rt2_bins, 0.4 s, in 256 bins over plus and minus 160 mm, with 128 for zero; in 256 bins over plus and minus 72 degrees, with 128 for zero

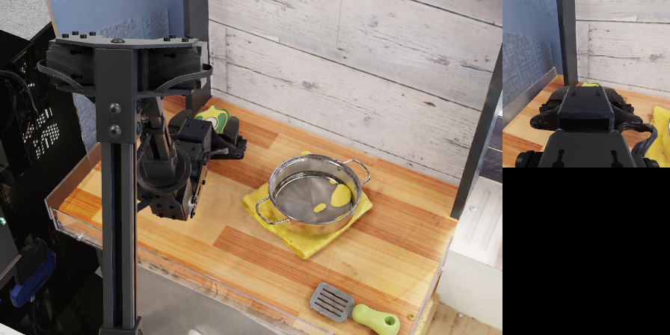R 369 154 38, 90 30 -31, 32 -95 -1, 45. Camera -162 -193 684, 58 32 -75, 48 -88 0

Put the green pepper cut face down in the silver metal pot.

0 128 108 153 69 115 150 255
